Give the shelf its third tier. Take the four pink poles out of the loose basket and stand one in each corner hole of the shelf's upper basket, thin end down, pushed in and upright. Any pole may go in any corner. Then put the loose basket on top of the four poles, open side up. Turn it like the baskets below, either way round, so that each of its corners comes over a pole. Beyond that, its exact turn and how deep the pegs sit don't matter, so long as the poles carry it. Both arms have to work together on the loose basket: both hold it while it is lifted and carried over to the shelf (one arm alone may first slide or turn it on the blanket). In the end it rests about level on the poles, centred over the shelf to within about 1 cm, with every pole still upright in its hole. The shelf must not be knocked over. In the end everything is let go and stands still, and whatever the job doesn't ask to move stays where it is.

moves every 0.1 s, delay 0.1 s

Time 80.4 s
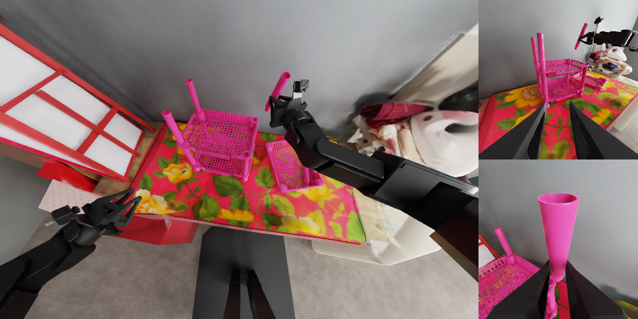C560 R523574352465500594594501535023e607574276 L422600278561505579580500439036e394567171

R490512513
R498508509
R502508505
R501508504
R499504504
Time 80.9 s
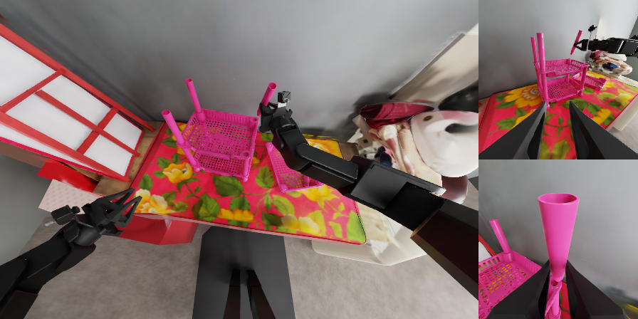C560 R519582355467500594594501533023e601580276 L422600278561505579580500439036e394567171

R500502505
R501502504
R501502504
R500501504
R500500504
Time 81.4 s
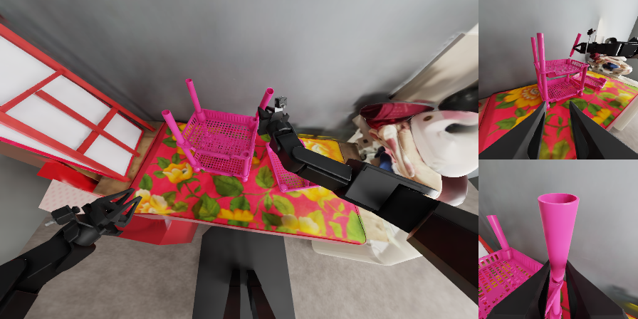C560 R518586355467500594594501533023e599581276 L422600278561505579580500439036e394567171

R501499503
R501499503
R501497503
R501496503
R501495503
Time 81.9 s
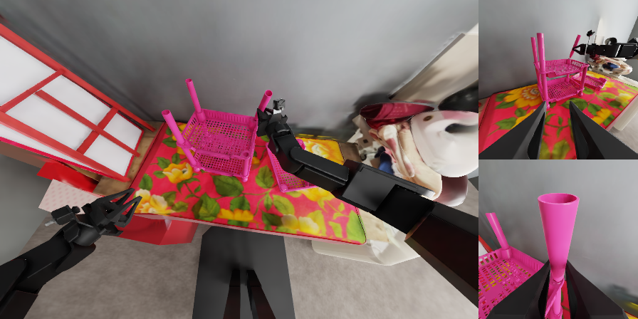C560 R517587355467500594594501533023e598582275 L422600278561505579580500439036e394567171

R502495503
R501494503
R502494503
R502494503
R502496502
R502496502
R502496502
R502496502
R501498501
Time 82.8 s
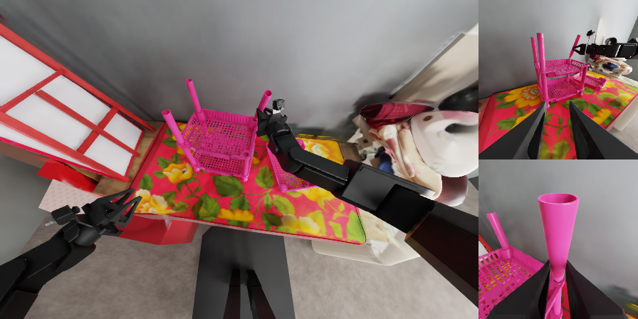C560 R517587355467500594594501533023e598582276 L422600278561505579580500439036e394567171

hold
hold
R499501504
R497503507
R499505507
R498505503
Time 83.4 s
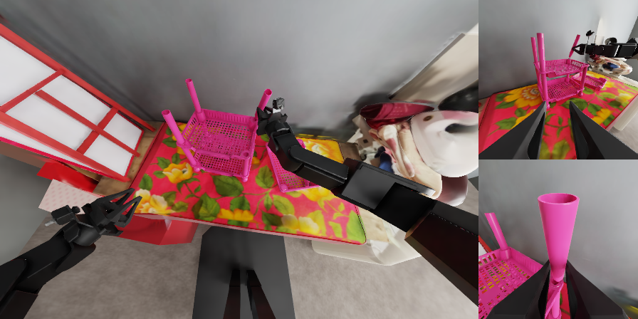C560 R518587357467499594594499533023e598582276 L422600278561505579580500439036e394567171

R495505500
R494507500
R495509500
R496509499
R496508499
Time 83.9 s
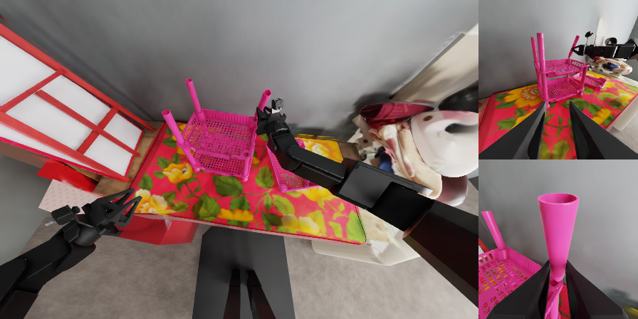C560 R517588358467498594594498533023e597582277 L422600278561505579580500439036e394567171

R496507498
R496507498
R496507498
R496507498
R496506497
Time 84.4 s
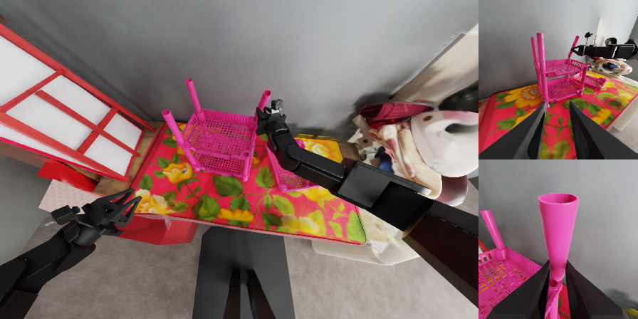C560 R517588358467497594594498533023e597582277 L422600278561505579580500439036e394567171

R496506497
R498506497
R500504497
R502503497
R503503496
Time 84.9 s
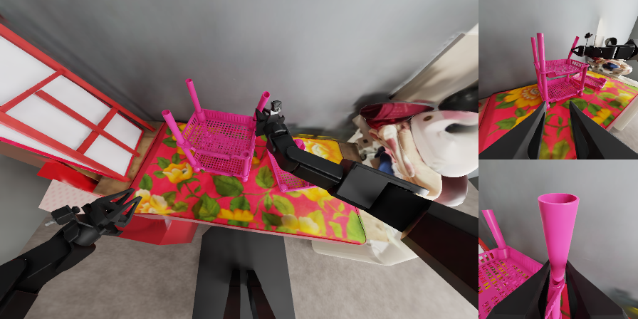C560 R516589358467498594594499533023e596583276 L422600278561505579580500439036e394567171

R503503496
R504503496497500500490
R504504497496500499490
R502504501491500497490
R500502505488500496490
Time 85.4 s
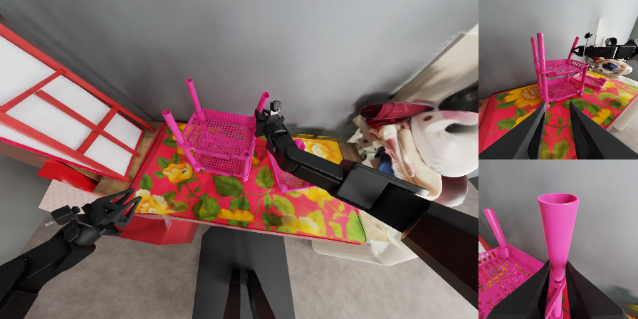C560 R516591357467503594594500533023e596582277 L422600278561505579580500439036e394567171

R498495510486499495490
R497494511485499494490
R498493512486499494490
R499493512487499495490
R500492508495500497490e498491509
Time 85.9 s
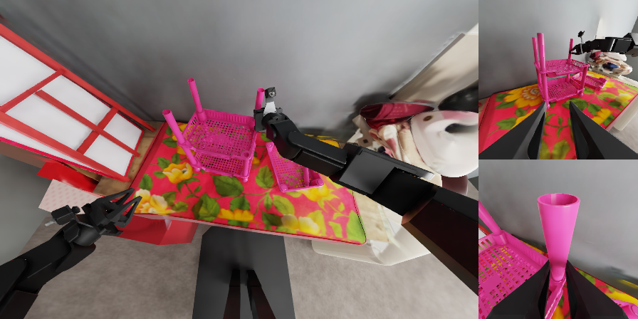C560 R515594361468537587594501534023e596575284 L422600278561505579580500439036e394567171

R500492505e498499502
R501496503
R503498502
R503498502
R503498502
R502498501
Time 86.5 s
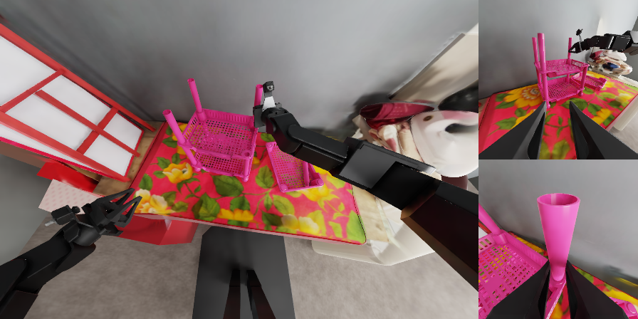C560 R514592362468536588594500534023e595573286 L422600278561505579580500439036e394567171

R501498501
hold
R501502501
R501504501
R501507500
R501508500
R500506500
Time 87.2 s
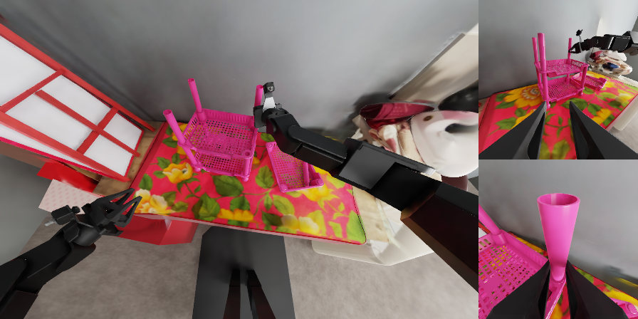C560 R515593363468536588594500534023e595573286 L422600278561505579580500439036e394567171

R500504500
R500501500499500500518
R500500500499500500518
R500499500500500500516
hold
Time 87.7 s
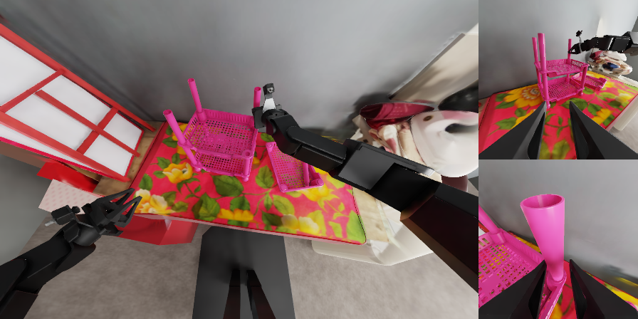C560 R515594363468536588594500534038e596574285 L422600278561505579580500439036e394567171

R502499493
R504498485
R510498467
R515495452499498500500
R528500464486500497500
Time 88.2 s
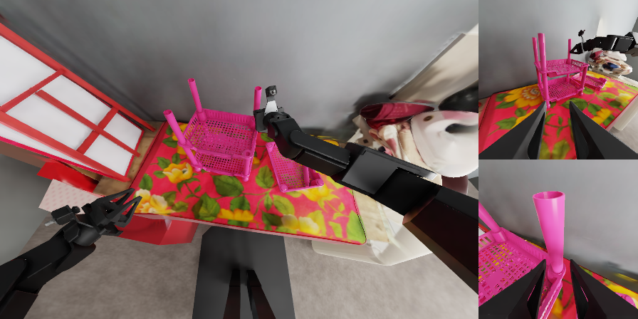C560 R519593355471537588595501532038e599573284 L422600278560505580580500439036e394567171

R532504482474500494500
R537496502474502493500
R540491511475503492500e517465512
R533508509473503491500e505476512
R530522511472506491500
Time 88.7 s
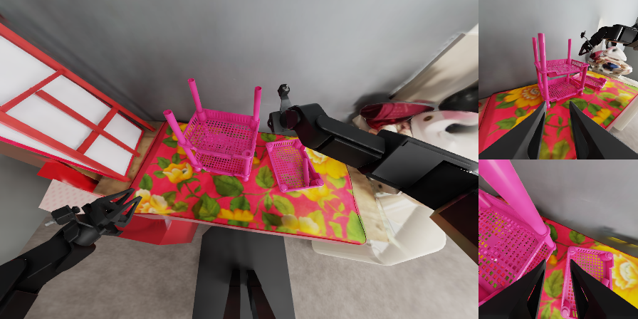C560 R533600348478581554595506530038e606563285 L422600278561505579580500439036e394567171

R523533509470506490500
R516537509470505490500
R508552506470504491500
R512563506471505491500
R516565504475505491500
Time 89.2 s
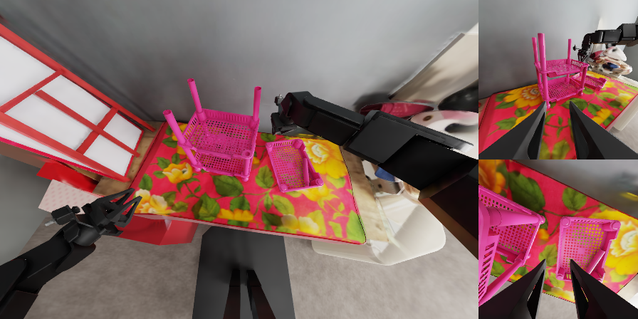C560 R539619349492599510597506522038e598559293 L422600278561505579580500439036e394567171

R516560505480505491500e458501520
R514548504484505493500e461499518
R515537507488503492500
R511521507493503495500
R510512505496503496500
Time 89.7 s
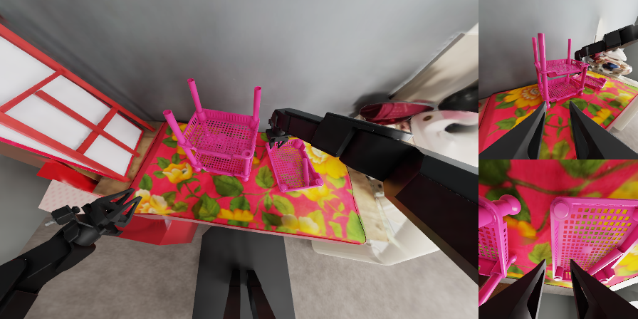C560 R543645350502597477599502516038e580562301 L422600278560505579580500439036e394567171

R506504504498501498500
R503500503e494494505
R500497503
R502495505
R500495505
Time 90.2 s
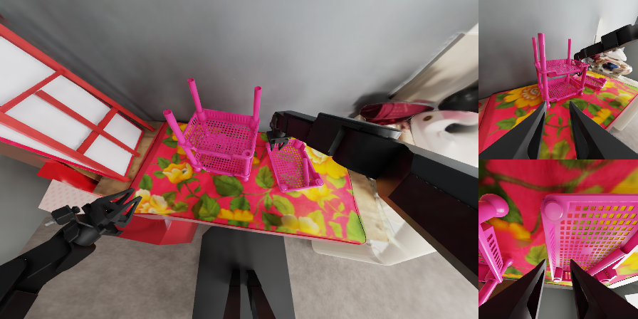C560 R544647349502597474599502515038e576562302 L422600278561505579580500439036e394567171

R500496504
R500497503
R499498502
hold
hold
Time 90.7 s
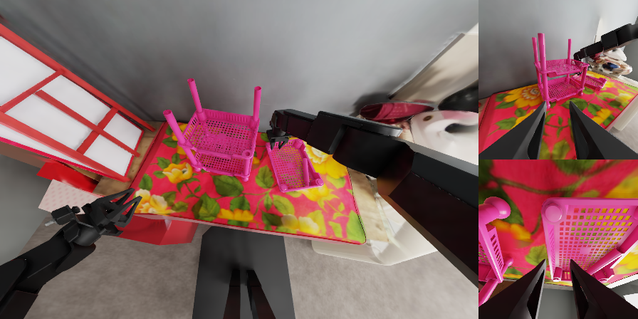C560 R544646350503597475599501516038e575561302 L422600278561505579580500439036e394567171

hold
hold
R507499497500502500500
R513499495499503500500
R528500487498505500500
R545501481498508500500
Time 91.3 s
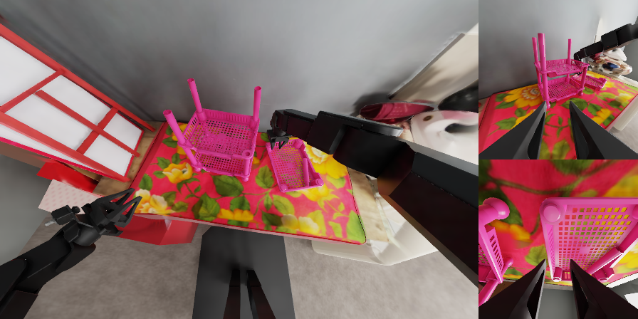C560 R547646350503597475599500512038e580560301 L422600278560505580580500439036e394567171

R562502474497511501500
R566505466495513501500e557496474
R562505466495512501500e550494475
R558502472497509499500
R544503475497507500500
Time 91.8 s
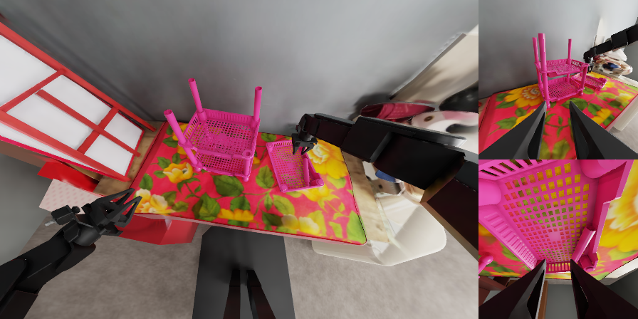C560 R577645340497596471600500491038e600558293 L422600278561505579580500439036e394567171

R535504476497506501500
R523503482498505502500
R516500488499503501500
R508500492e507493498
R503501493e504494499
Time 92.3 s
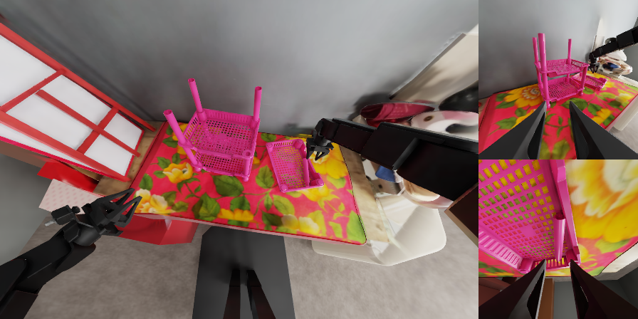C560 R586647334493595468599502483038e608557288 L422600278561505579580500439036e394567171

R506500494
R505497499
R505496499
R505497499
R504497499
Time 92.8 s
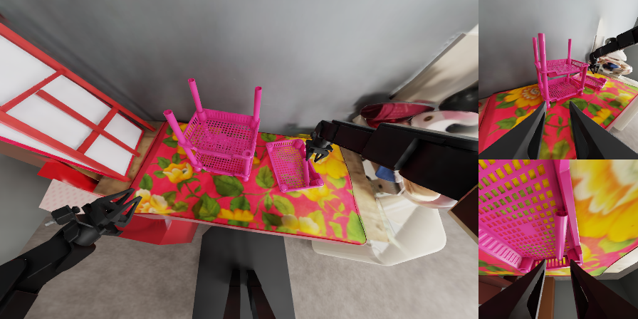C560 R587647333494594467599501484038e608557288 L422600278561505579580500439036e394567171

R502498499
R500499500
hold
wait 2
R500506495
R500512490
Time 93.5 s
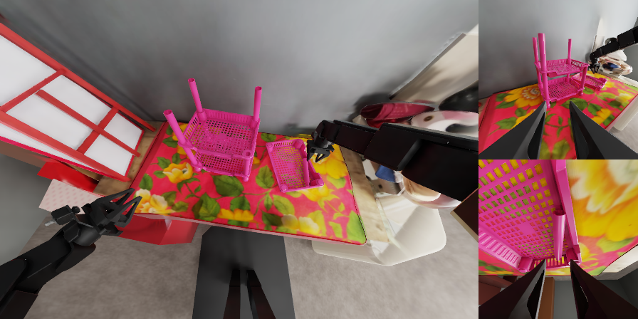C560 R587647333494595468599501484038e609557287 L422600278561505579580500439036e394567171

R497525478498501501500
R495537466497502501500
R495543467496501501500
R494540476496500501500
R495528491
